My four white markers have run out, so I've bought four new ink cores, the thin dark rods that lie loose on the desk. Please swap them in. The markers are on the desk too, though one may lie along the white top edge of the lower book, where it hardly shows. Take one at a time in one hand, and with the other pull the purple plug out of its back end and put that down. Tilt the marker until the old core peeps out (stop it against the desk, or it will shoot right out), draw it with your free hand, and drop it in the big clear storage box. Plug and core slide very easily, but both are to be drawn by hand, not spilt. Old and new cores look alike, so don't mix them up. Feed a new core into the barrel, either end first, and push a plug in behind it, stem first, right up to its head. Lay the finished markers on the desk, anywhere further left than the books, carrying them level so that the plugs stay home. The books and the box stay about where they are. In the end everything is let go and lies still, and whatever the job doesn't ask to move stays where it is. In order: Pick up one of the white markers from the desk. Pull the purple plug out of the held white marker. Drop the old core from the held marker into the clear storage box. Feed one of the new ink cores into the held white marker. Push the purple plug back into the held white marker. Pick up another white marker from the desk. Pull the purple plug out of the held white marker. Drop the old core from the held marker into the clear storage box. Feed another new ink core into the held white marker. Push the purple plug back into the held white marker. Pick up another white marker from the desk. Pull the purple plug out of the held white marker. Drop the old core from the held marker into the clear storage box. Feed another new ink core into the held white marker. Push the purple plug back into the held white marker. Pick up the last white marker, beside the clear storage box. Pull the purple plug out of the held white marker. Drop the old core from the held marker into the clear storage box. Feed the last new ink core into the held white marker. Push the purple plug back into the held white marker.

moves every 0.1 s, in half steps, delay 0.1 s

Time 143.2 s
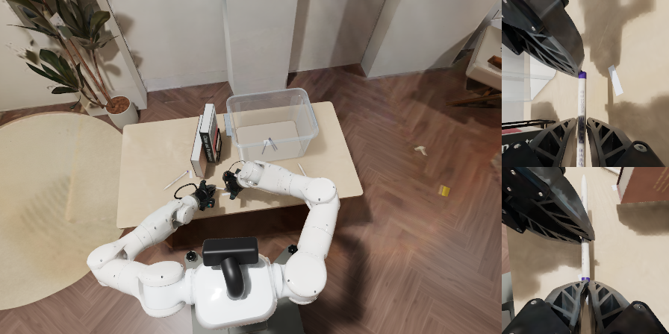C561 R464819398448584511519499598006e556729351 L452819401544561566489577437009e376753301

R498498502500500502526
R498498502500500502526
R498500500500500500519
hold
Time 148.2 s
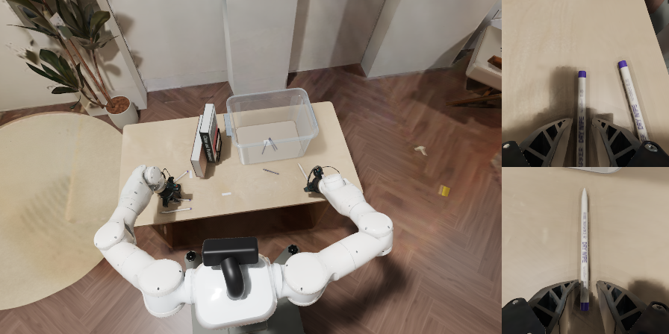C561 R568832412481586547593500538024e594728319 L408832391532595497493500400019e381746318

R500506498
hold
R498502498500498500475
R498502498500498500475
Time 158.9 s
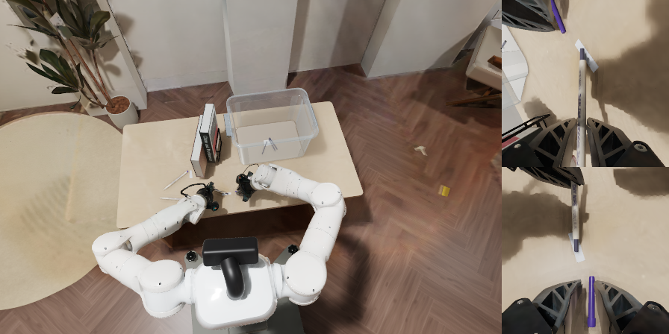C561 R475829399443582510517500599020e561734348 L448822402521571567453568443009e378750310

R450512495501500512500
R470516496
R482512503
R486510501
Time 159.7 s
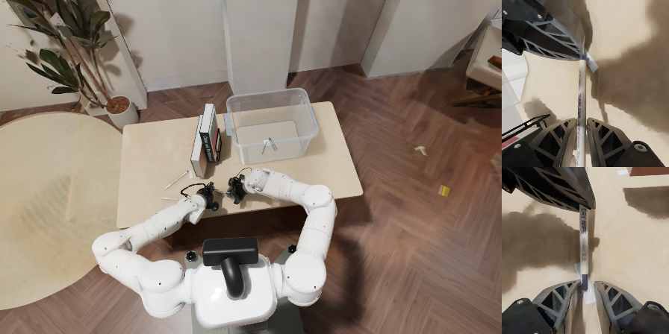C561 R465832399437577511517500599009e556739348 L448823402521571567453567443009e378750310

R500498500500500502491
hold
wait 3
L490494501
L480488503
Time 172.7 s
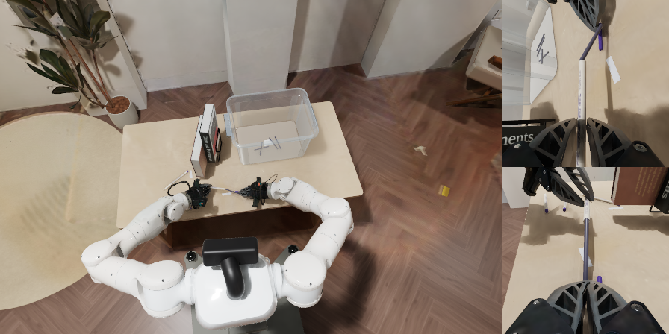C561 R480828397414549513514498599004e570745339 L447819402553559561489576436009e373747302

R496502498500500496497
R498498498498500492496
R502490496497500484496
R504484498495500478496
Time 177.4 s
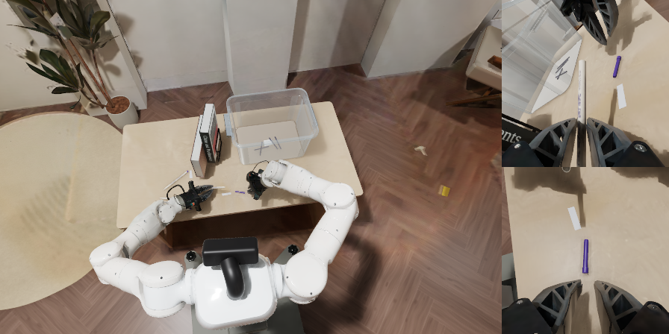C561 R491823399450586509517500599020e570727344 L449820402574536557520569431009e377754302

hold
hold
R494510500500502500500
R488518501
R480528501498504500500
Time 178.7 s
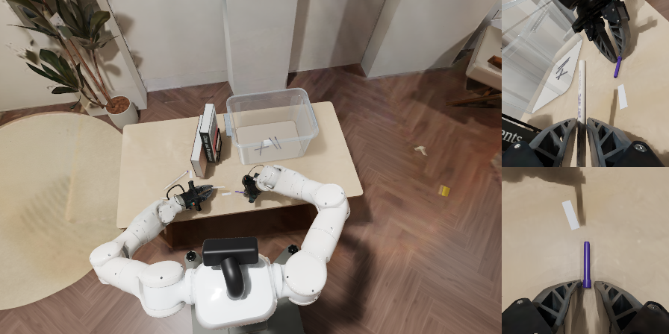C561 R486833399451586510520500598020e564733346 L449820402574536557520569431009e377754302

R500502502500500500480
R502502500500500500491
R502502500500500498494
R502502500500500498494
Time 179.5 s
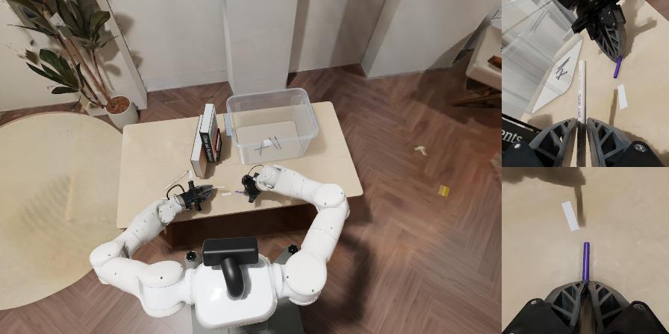C561 R486833399451586510520500598006e565732346 L449820402574536557520569431009e377754302

R502492500
R502482500
R496468498501500510494
R490458497505500520494
R486466493506498534494 L500500500500500504492
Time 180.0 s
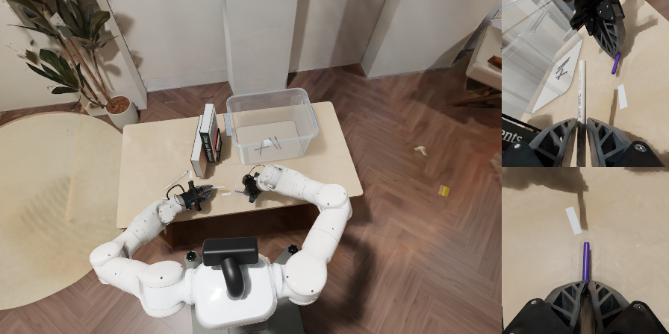C561 R486828398446583511519500598006e568733344 L449820402574536557520569431009e377753302

R480476491508498546494 L498500502502500506492
R483490485508500546494 L496496502503500516492
R481492489508500544494 L494496502505500526492
R476494495504500532494 L498492500506502532492
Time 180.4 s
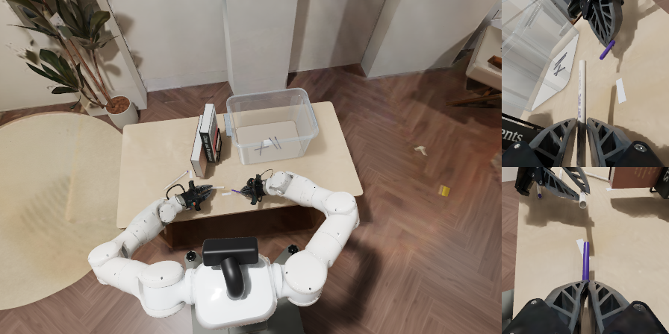C561 R480824396421560514517499599006e573737340 L448820402569543558512573432009e376752302

R474496501503500520494 L498494500506500536492
R472492503501498512494 L500492500506500534492
R476496503 L502490500506502530492
R488494505 L500492500505502520492
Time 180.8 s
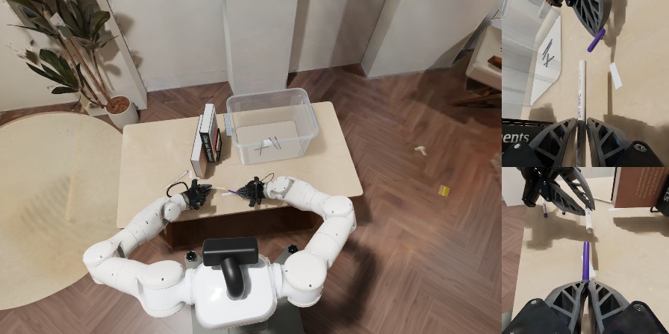C561 R476824396416553514517501599006e572742339 L447819402557556560493576436009e374748302

R492494504 L500494500503500514492
R498494504 L498500500500500508492
R498494504
R496494504
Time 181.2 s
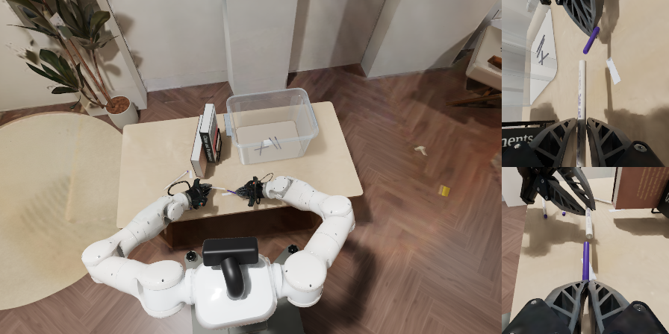C561 R476824396416552514517501599006e571742339 L447819402554559561488576436009e373747302

R496494504
R498496502
R498496502
hold
R496498504502498504494
R494500506504496506494
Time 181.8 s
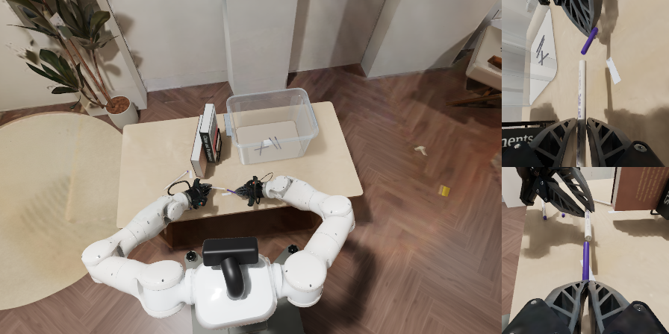C561 R475823397415551514516500599006e570742340 L447819402554559561488576436009e373747302

R494504502
R492504500
R492500500
R494502500
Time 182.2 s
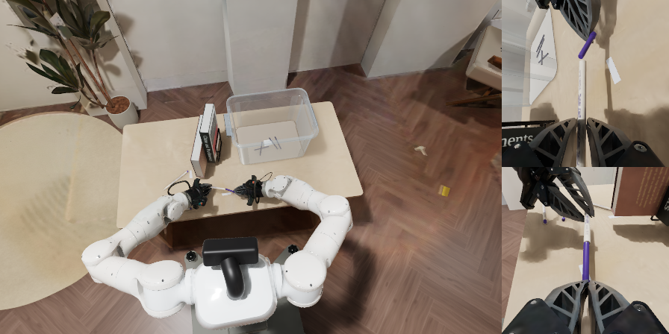C561 R474823397414549513515499599006e569743340 L447819402553559561488576436009e373747302

R496502500
R496504500
R496504500
R496504500
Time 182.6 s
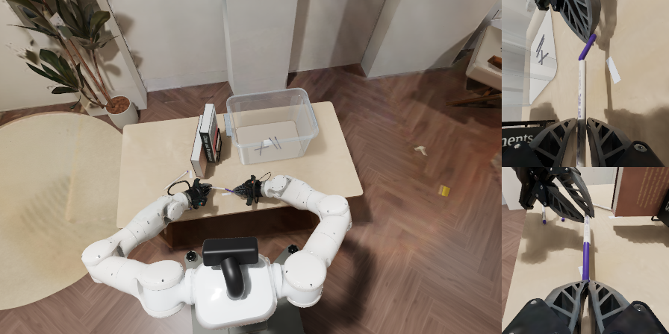C561 R473824397414549514515499599006e569743340 L447819402553559561488576436009e373747302

R496504500
R496504498
R496502498498500496494
R498500498498500492494
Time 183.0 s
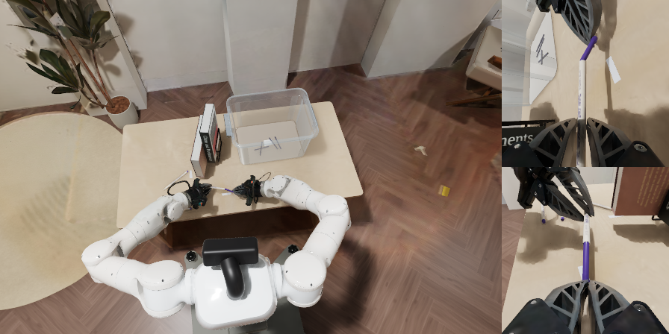C561 R473825397415551514516500599006e568743341 L447819402553559561488576436009e373747302

R498494498497498484494
R502492498495498478494
R502488500497500474494
R500486500498500470494
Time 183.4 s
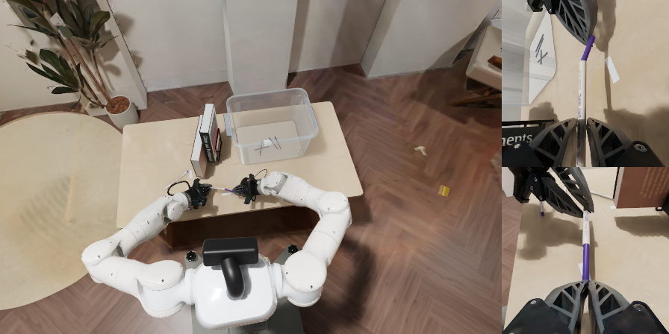C561 R473824397422561512516501599006e568739343 L447819402553559560488576436009e373747302

R500484498496498470494
R496484500495498472494
R496486500497498476494
R494488500497498478494
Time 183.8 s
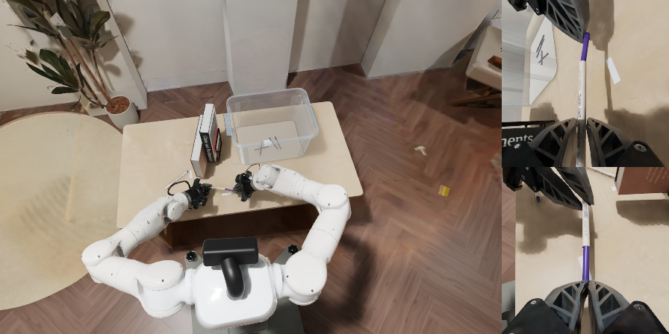C561 R473821397438578510516500599006e565732346 L447819402553559561488576436009e373747302

R494492500497498484494
R492492500499498488494
R498498500498500494494
hold
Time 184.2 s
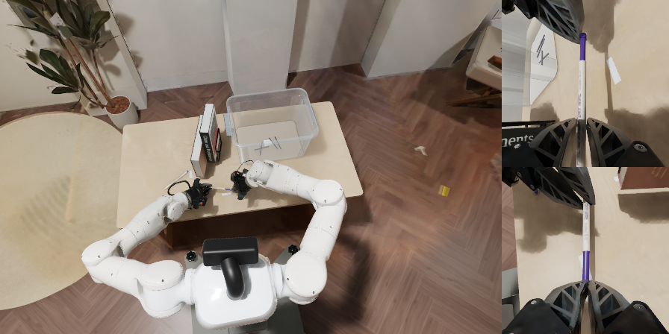C561 R472819397445583508515501599006e561729349 L447819402554559561488576436009e373747302

hold
hold
R492500502
R484500503
R472500505
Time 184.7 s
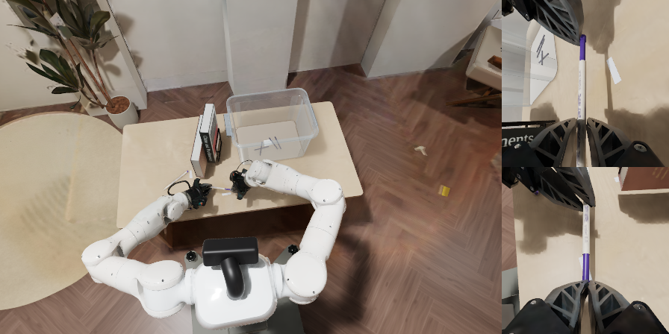C561 R470819398445583508515501599006e560729349 L447819402553559561488576436009e373747302

R466498506
R470498504
R478500503
R486500503
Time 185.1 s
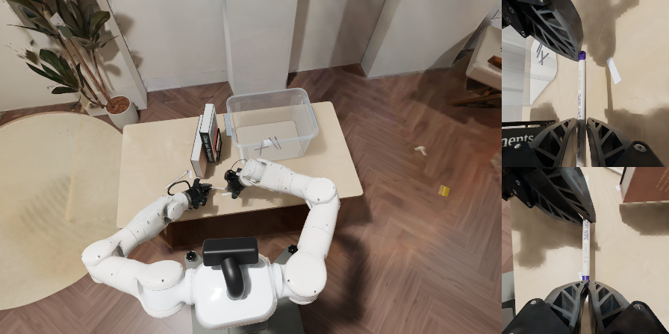C561 R465819398446584508515501599006e556729351 L447819402553559561488576436009e373747302

R492500502
R494500500
R496498500
R496498500500500500526
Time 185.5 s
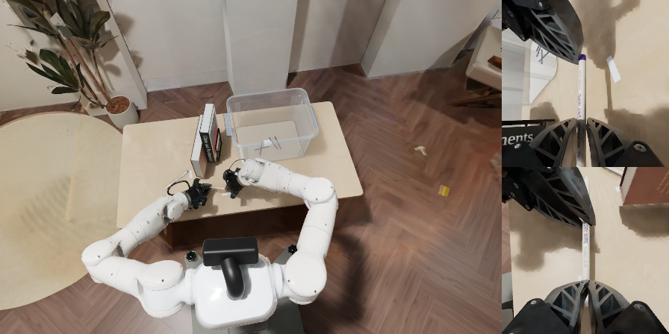C561 R464819399446584508515501599006e555730351 L447819403553559561488576436009e373747302

R496498500500500500526
R496498500500500502519
hold
hold
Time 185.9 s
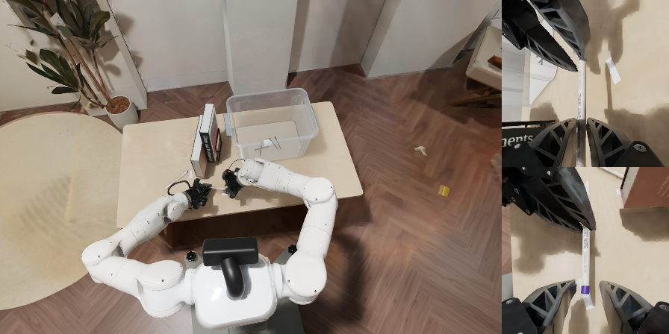C561 R463819399445583508515501599031e555730351 L447819402553559561488576436009e373747302

R504502502
hold
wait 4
R504500498 L490500499
R508500498 L482500501
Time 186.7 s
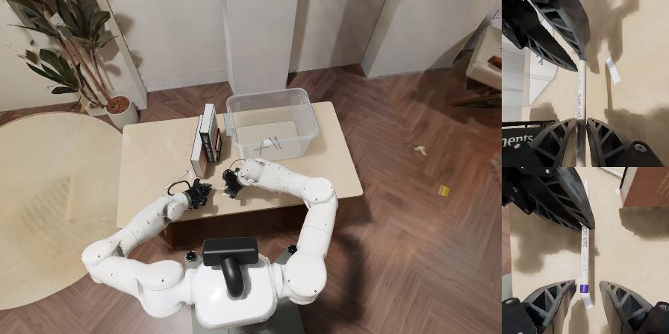C561 R464819399445583508515501599031e555730351 L447819402554559560488576436009e373747302

R518500497500500498500 L450504497490496501492
R526500493 L428506492480496503492
R532496494500502494490 L400504489470494506492
R534496494501502490490 L389506482462494508492
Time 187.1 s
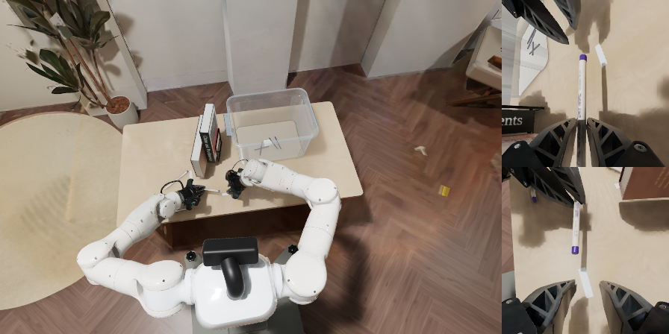C561 R468819398446584508516501599029e558729350 L437821400552566553488568427009e371744301

R524494497500502492493 L379506478458492508492
R518496499500502494500 L377506475456492508492
R508498498 L375506475454492508492
L375506477454490508492
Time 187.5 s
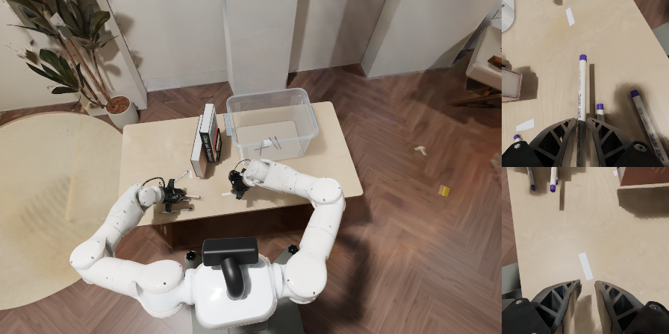C561 R472819397450586508517500598021e560727349 L413824392547583529488539409009e370739301

L385508480456492506492
L393512480458492506492e531520556
L419520488468492504492e535522552
L442526495480492501492
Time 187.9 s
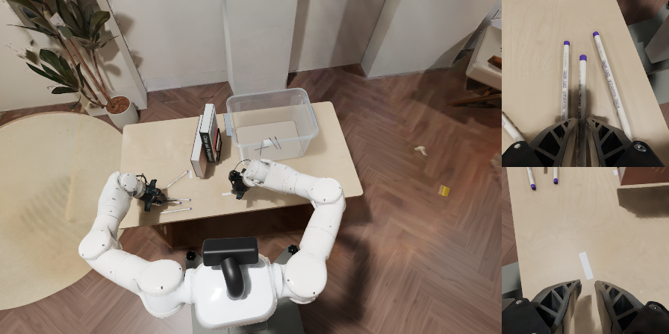C561 R472819397451587508517500598021e560727349 L390827386542591501492505400009e375741311

L468526496490496501492
L486526499
L496516500
L498510498
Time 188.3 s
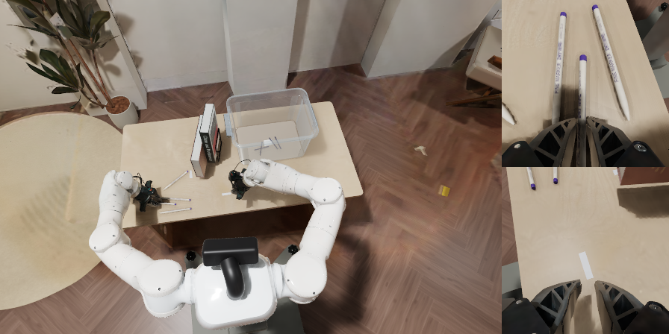C561 R472819397451587508517500598021e560727349 L386832386542591497493500400009e379744316

L496506498
L498504498
L498502498498500500514
L498502498498500500512
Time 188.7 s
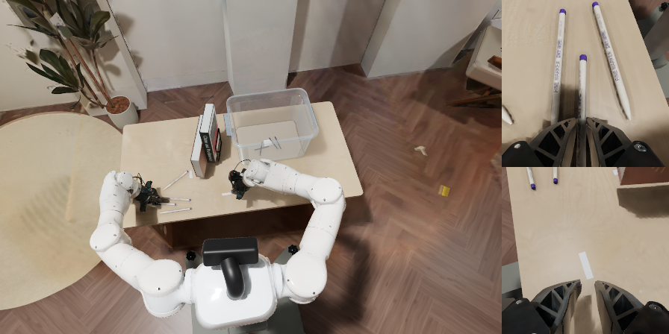C561 R472819397451587508517500598021e560727349 L386832386542591497493500400011e379744316

L498502500500500500508
hold
hold
hold
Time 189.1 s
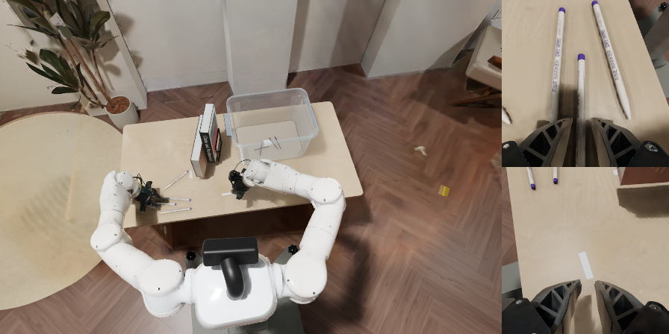C561 R472819397451587508517500598021e560727349 L386832386542591497493500400020e379744316

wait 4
L500490500
L500482500
L502460498
L504442496
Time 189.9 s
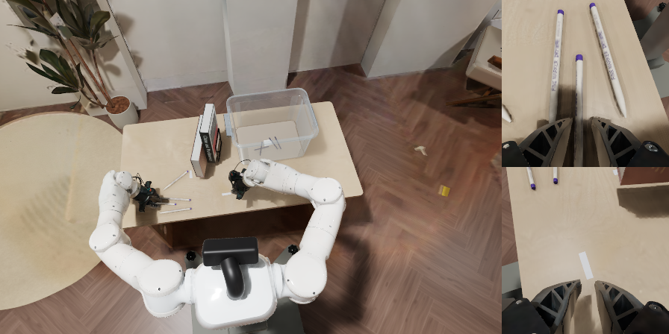C561 R472819397451587508517500598021e560727349 L385830385542591496493499400020e378743315

L505434488
L507434480
L507450482
L507466490e483470481
